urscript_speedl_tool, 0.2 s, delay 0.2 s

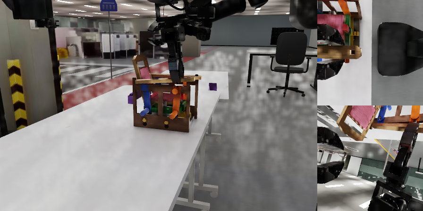R -24 6 989, -67 15 -73, 6 -96 -26, 26. L 60 136 826, 12 99 -4, -31 0 -95, 30. Camera 318, 0 27 96, 100 0 0

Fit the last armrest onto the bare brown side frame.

speedl(in_tool([0.000, 0.000, 0.000, 0.00, 0.00, 0.00]), a=5) # right
rq_move(187) # right
speedl(in_tool([0.004, -0.001, 0.025, 0.01, -0.22, 0.00]), a=5) # left
rq_move(255) # left
